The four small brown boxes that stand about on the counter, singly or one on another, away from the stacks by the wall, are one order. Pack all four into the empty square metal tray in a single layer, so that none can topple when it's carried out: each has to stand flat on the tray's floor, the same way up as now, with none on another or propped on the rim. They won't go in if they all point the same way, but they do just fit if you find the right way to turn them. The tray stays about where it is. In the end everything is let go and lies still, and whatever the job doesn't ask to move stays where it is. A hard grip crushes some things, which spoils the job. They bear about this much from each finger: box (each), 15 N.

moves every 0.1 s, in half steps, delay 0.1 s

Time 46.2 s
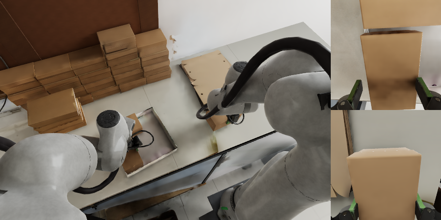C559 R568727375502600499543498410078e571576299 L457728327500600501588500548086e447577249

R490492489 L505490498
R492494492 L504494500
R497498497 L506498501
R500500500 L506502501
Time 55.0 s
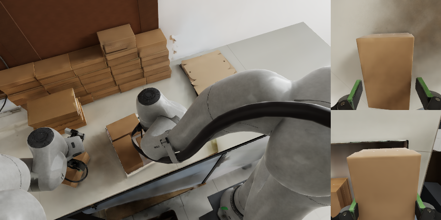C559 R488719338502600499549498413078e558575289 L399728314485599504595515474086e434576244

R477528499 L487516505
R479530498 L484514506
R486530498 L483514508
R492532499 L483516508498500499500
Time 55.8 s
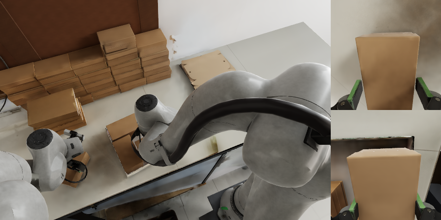C559 R487727337502600499548498412078e551578292 L398730314487599503596513475086e433577247

R509530493 L492522509497502488500
R507532494 L494522508495504487500
R504530495 L496520509495504487500
R503528497 L497520507494504484500
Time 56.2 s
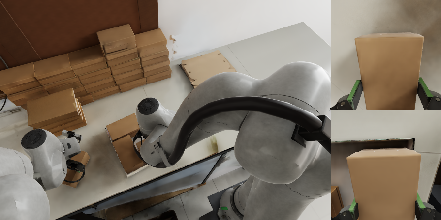C559 R488731337502600499548498412078e548579294 L397732314493600503596508475086e432578250

R503520497502496505500 L498518506493502486500
R503514497502496505500 L498516504493502486500
R503508499502496505507 L500514504494502489493
R503504499503496503507 L502510505493504491493
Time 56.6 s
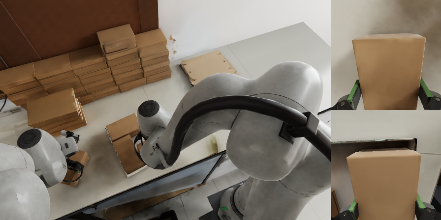C559 R488734337502600499547498412080e546580295 L397734314497600502597504475084e432579252

R503502499503496503505 L502508505495504491495
R503500499503496503500 L502508505494502493500
R502500501503496503500 L503508503496502494500
R502500501503496503500 L502508505496502494500
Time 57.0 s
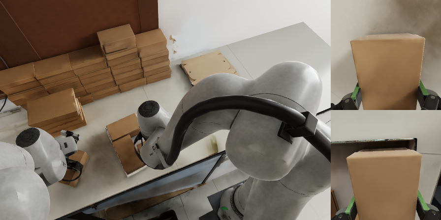C559 R488734337502600499548498412085e546580295 L397734315499600501597502474079e431579253

L501506503
R505502498 L499504502
R505500498
hold
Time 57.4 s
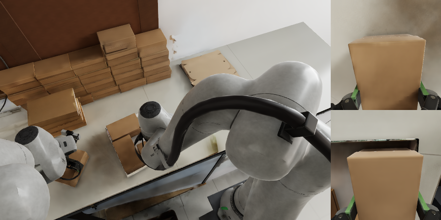C559 R488734336500600500549500413085e546580295 L397735315501600500596499473079e430579254

R506490496 L500492500
R511482496 L501484498
R517474492 L501476498
R520466489 L501468498
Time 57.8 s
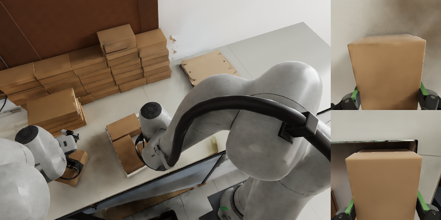C559 R489734336500600500549500413085e547580294 L397735315501600499596499473079e430579254

R522462490 L501462498
R522458490 L500456496
R518458493 L501454494
R518458495 L501454492
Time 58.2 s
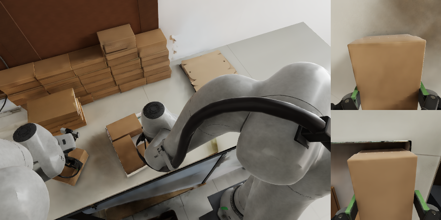C559 R490731335499600500549501413085e551578292 L397732316502600499596498473079e431579252

R515466496 L500462491
R514474497 L498470488
R514482497 L498478488
R514488497 L499484487
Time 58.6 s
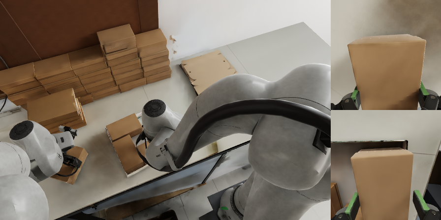C559 R490728335498600500550501413085e554577291 L397729317502600500596498473079e432578249

R513490499 L499486487
R512490498 L499486487
R509490500 L499486487
R505492498 L500488489
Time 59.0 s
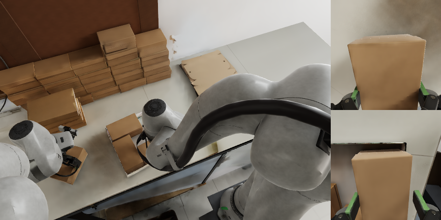C559 R491727335500600500550500413085e555576290 L397728316501600500596499473079e433577248

R501494498 L501492492
R499498497 L502498496
hold
L501504503
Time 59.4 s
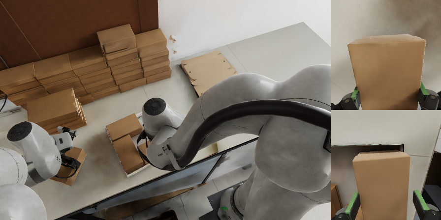C559 R492726335500600500549500413085e556576290 L397726315501600500596499473079e433576246

L500504504
L500504504
L500504504
L500504504
L500504504
L498504504
L498504504
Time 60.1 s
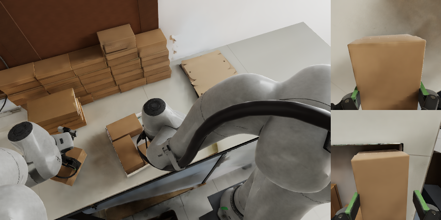C559 R492726334500600500549500413085e556576290 L397726315501600500596499473079e433576246

L497504503
L497504503
L497502503
L498502504
L498500506
L498500504
hold
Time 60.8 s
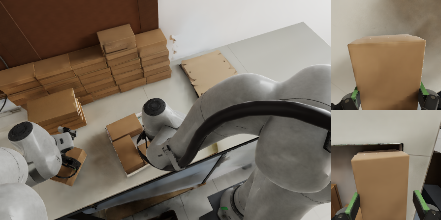C559 R492726334500600500549500413085e556576290 L397727315501600500596499474079e433577246

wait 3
R498502506
R496502509
R493502512
R489502515
R488502517
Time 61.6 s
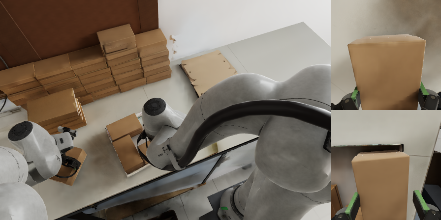C559 R492726335500600500549500413085e556576290 L397727315501600500596499474079e433577246

R486502518
R488502517
R489502515
R491502511
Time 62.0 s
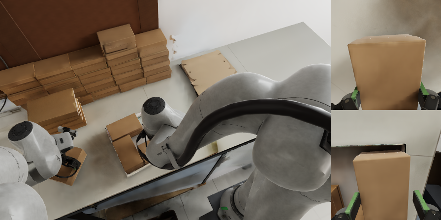C559 R491726336500600500548500412085e555576290 L397727315501600500596499474079e433577246

R492500509
R492500509
R492500509
R492500508
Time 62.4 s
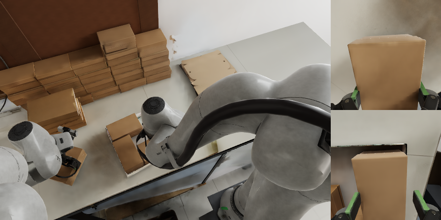C559 R491726336500600500548500412085e555577291 L397727315500600500596499474079e433577246

R495502507
R498502504
hold
hold
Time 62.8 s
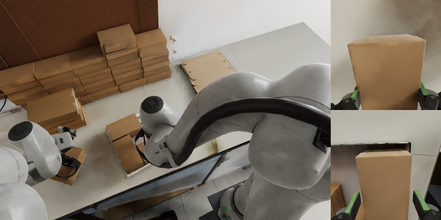C559 R490726337500600500549500413085e554577291 L397727315500600500596499474079e433577246

hold
hold
hold
hold
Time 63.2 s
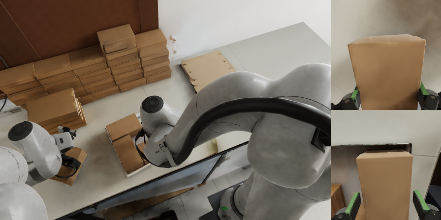C559 R490727338500600500549500413085e554577291 L397727315500600500596499474079e433577246

R502498496
R502498496
R502498496
R502498496
R502498496
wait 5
R503488499 L501488503
R504480500 L503476503
R517472507 L522454514500494500500
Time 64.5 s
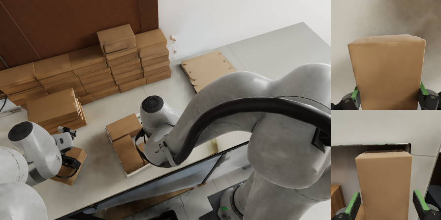C559 R490726337501600500549499413085e554577291 L397727315500600500596500474079e434576245

R528466512 L539434526500490500500
R526472509 L539440521498490499500
R536476511 L548434525497488501500
R545478513 L552432525496486500500
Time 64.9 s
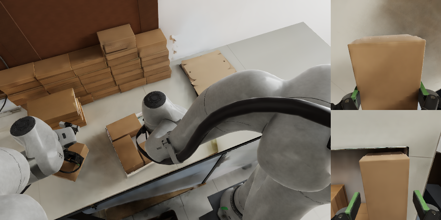C559 R493722339500600499548499413085e558576289 L402721319500600502597500477079e436575242

R552478516 L559428530496482500500
R544482515 L545442522496486500500
R551484518 L546440524496486500500
R557484520 L548438525496484500500
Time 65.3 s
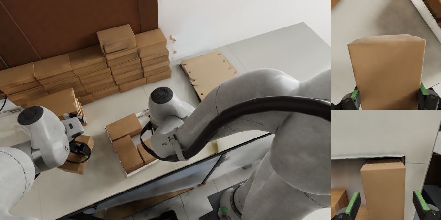C559 R498720341500600499548499412085e563575288 L410713324500600502599500484079e439574237

R566484524 L556432531496482500500
R557486520 L548442525496486500500
R557486520 L553444528496484500500
R559486519 L558448532496482500500
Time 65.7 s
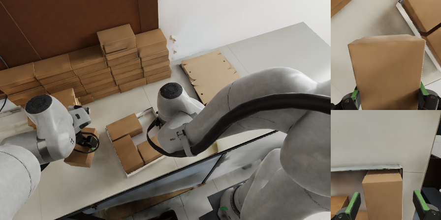C559 R505718344500600499548499412085e567574286 L418706329500600502600500491079e442574234

R567484522 L567446538494480499500
R556486518 L554454530494484499500
R557486518 L559464534494482498500
R559486519 L565474537496478498500
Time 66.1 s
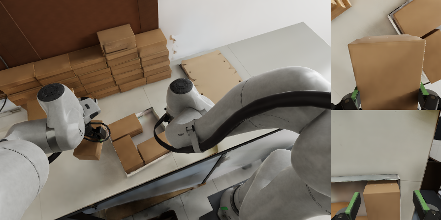C559 R513717347500600499548499412085e572573284 L427701334499600502600501498079e443574234

R567484522 L575480543494476498500
R553486519 L563486536494480498500
R555486519 L565500541493480497500
R557486518 L567510547493478497500
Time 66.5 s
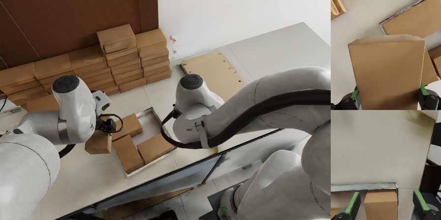C559 R521715350500600499548499412085e576573282 L436699340499600503600501507079e444574236

R565486522 L575518552493476497500
R554488517 L562516544493482497500
R555488519 L564520548494482498500
R556488518 L565522552494480498500
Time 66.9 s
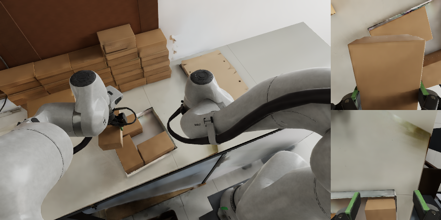C559 R528713353500600499548499412085e580573280 L446701345500600502599500516079e445575242

R563486521 L571524557496478498500
R551490518 L557520551497482501500
R551488518 L558522553497482501500
R553490519 L560524559497480501500
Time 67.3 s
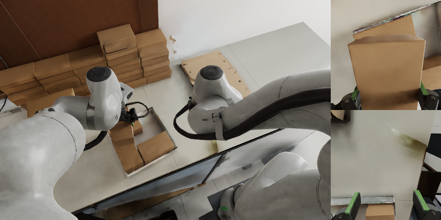C559 R535712356500600499548499412085e582574277 L456704350501600500597499525079e445577249

R559488519 L570526565499478502500
R549492517 L556522557499482502500
R549490517 L560526559499482502500
R549490517 L559526560499482502500
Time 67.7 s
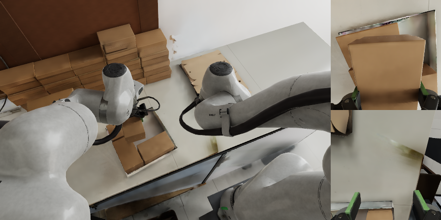C559 R542710359500600499548499412085e584574276 L466707356501600500594499533079e446580257

R551490518 L561526561499480502500
R549490517 L560524559499482502500
R543492516 L551522553499484502500
R535492515 L541518546499486502500
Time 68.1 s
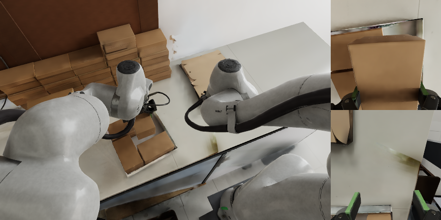C559 R548709360499600499548499412085e586574274 L475711362501600500591499541079e448583263

R529494513 L530514541499488502500
R521494511 L517508531499492502500
R521494511 L512506527499494502500
R520496513 L511506524498494504500
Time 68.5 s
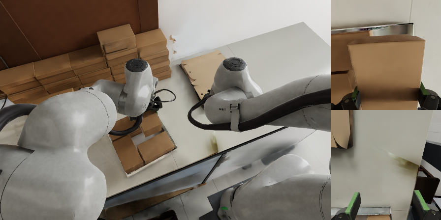C559 R551709361499600499548500412085e587574273 L479713365501600500590499544079e449585268

R522496514 L511504524498494504500
R522494514 L514506523498492504500
R522494514 L512506523498494504500
R522494514 L509504519498494504500
